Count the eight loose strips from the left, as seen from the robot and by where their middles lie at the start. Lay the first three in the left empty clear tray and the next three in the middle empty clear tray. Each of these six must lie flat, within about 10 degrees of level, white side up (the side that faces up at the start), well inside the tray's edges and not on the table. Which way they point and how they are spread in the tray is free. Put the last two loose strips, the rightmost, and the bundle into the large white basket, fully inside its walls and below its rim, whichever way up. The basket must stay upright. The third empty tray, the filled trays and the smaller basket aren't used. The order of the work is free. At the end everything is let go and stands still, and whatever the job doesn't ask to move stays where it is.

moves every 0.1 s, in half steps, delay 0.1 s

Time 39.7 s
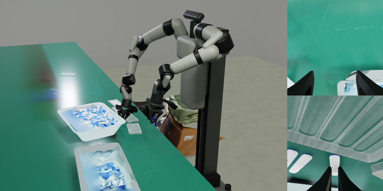C522 R468718695474589463581500442007e497615774 L509682620475596493526499403047e591586622

R501504504500500500495
R501502503500500500495
R501504503502500501507
R503504503
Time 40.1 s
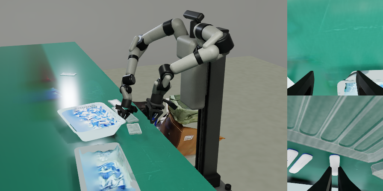C522 R468718695474589463581500442007e497615774 L509682620475596493526499403047e591586622

R503504503
R503504503
R503504503
R503504503
R503504503
R503504503
R503502503
R503502503
R501488503
R501474503
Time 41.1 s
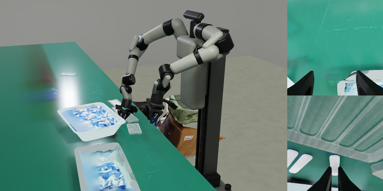C522 R468718695474589463582500442007e497615774 L509682620475596493526499403047e591586622

R511460487500504500500
R515450476500510500500
R531464460500518500500
R541482453499524502500
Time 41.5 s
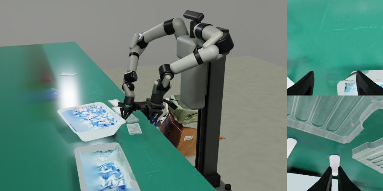C522 R474712692472590466578501437007e497613774 L509682620475596493526499403047e591586622

R538490454497520501500
R542494454497516497500
R531496462498518499500
R528496465498516499500
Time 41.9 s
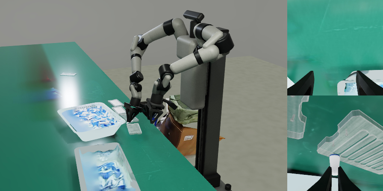C522 R481712685467590471568501427007e497616772 L509682620475596493526499403047e591586622

R528496470498512499500
R517494476498510499500
R513496481498508499500
R510496484498506499500
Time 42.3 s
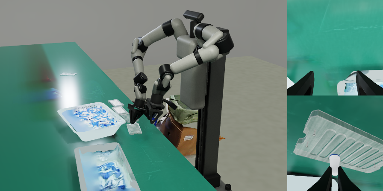C522 R485712681465590472563501423007e496619770 L509682620475596493526499403047e591586622

R512496485
R510496484498504499500
R509498486
R511498487499504497500
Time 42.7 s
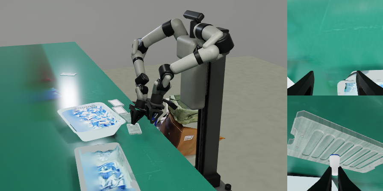C522 R486712679464589473562501422007e496620768 L509682620475596493526499403047e591586622

R509498488
R505498491
R499496496
R496496499
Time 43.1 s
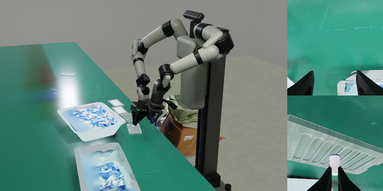C522 R488712677465590473562500421007e496621767 L509682620475596493526499403047e591586622

R496496499
R496496499
R496496499
R496496499
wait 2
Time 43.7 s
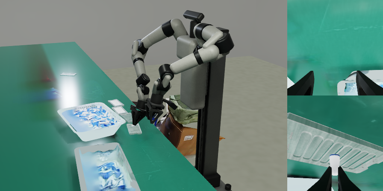C522 R488712677465590473561500421007e496622767 L509682620475596493526499403047e591586622

hold
R497510497
R492520497
R494524498
R499520497
R502512494499498502514
R502506494499498502510
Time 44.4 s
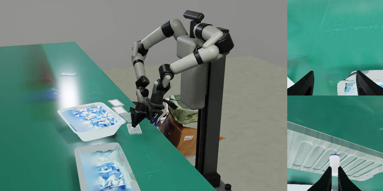C522 R487716677465590474560500420009e496623766 L509682620475596493526499403047e591586622

R501502496
hold
hold
hold
R498488499
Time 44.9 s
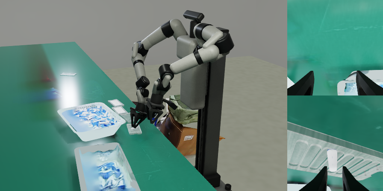C522 R487715676464590473560500420017e496623766 L509682620475596493526499403047e591586622

R498474499
R480466520500502500500
R456468544502508501500
R455482543502508501500
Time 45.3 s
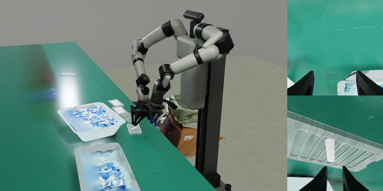C522 R486711678464589473560499420017e496621768 L509682620475596493526499403047e591586622

R455490541500512500505
R458496546501516498505
R446496555500520500500
R458496538500514500500
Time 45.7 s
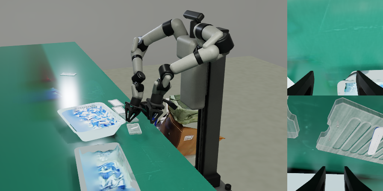C522 R476710688462590478550501414021e497617774 L509682620475596493526499403047e591586622

R461500537500514500500
R453504547498520499500
R441506557498524499500
R452526551500518500500
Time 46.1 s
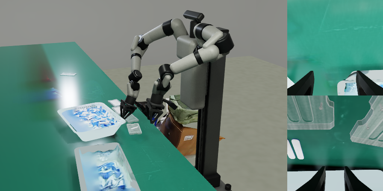C522 R467710696459589482540500408021e498616777 L509682620475596493526499403047e591586622

R473542533500512500500
R495538515501506498500
R502524501
R503512491
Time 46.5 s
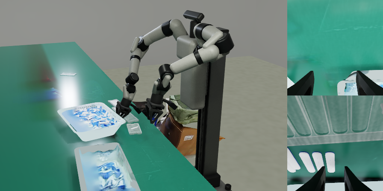C522 R464717701458590486533501406021e499618779 L509682620475596493526499403047e591586622

R500510494
R501508496
R504508495
R505508491
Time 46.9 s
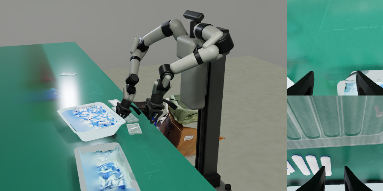C522 R463718700458589485533500406021e498619778 L509682620475596493526499403047e591586622

R506506489
R509504488
R509504488
R506488494
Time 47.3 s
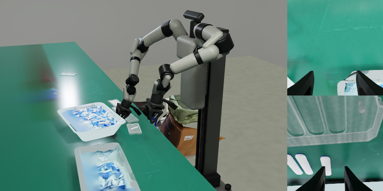C522 R464718697458589484534499406021e498620777 L509682620475596493526499403047e591586622

R503472499
R496468511
R485472529
R488490528
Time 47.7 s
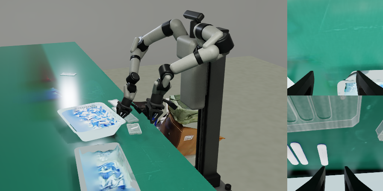C522 R464713697458589484534499406021e498618778 L509682620475596493526499403047e591586622

R495502513
R504510501
R504512499
R504512499
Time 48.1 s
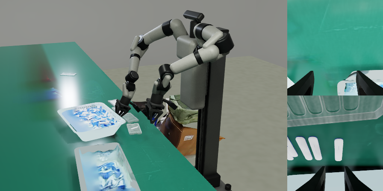C522 R462713700457589485532500405021e498617779 L509682620475596493526499403047e591586622

R504508499
R503504499
hold
hold
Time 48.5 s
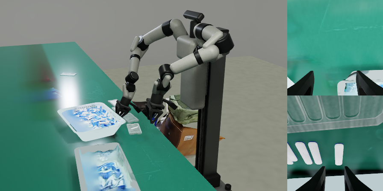C522 R462714700457589485533500405021e498617779 L509682620475596493526499403047e591586622

hold
hold
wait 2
R499506496
R498510493
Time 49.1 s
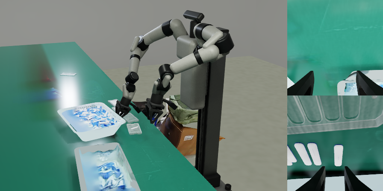C522 R463715700458589485533500406021e498617779 L509682620475596493526499403047e591586622

R502512490500498500500
R501506492
R499506496
R498508499
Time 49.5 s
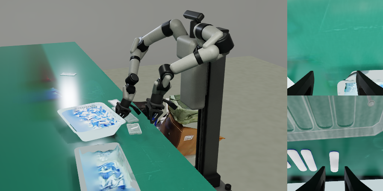C522 R463717699458589485534500406021e498619777 L509682620475596493526499403047e591586622

R498506499
R499504497
R499504497
R499504497
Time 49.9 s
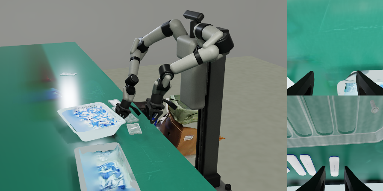C522 R463718699458589485534500406021e498620777 L509682620475596493526499403047e591586622

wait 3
R500500500
R500498500
R500498500498500499495
R500498500498500499495
R500498500500500500495
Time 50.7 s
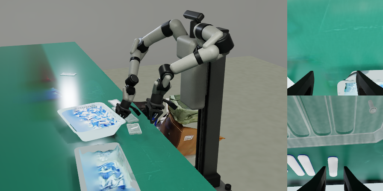C522 R463718699458589484534500406018e498620777 L509682620475596493526499403047e591586622

R498498499500500500495
R497498501500500500495
R497498503500502500495
R499498502500502500495
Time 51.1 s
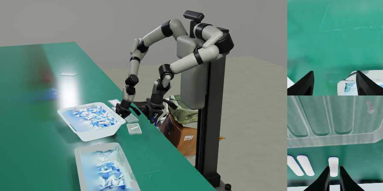C522 R463718698458589484535499406009e498620777 L509682620475596493526499403047e591586622

R499500504500502500495
R499498502500500500495
R499498502500500500495
R497498501500500500495
R497488501500500500507
R497476501
R516460480500498500500
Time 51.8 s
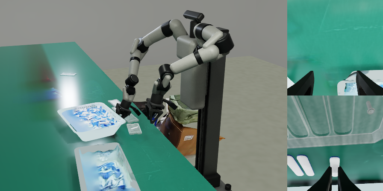C522 R463717698458589483535499407007e498619777 L509682620475596493526499403047e591586622

R533448461500496500500
R544464450502488501500
R548486445502482501500
R552494444500480500500
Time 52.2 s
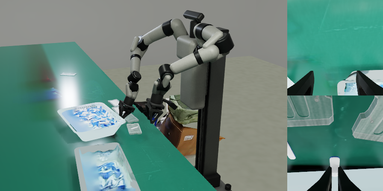C522 R470711691459589481540499408007e497617775 L509682620475596493526499403047e591586622

R535494462500486500500
R533494461501486503500
R534496459501484503500
R537496456502484501500
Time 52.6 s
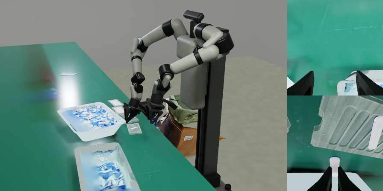C522 R478711682462589476551499414007e496619770 L509682620475596493526499403047e591586622

R528494465500488500500
R516498480501492503500
R512502485
R511502487502498501500
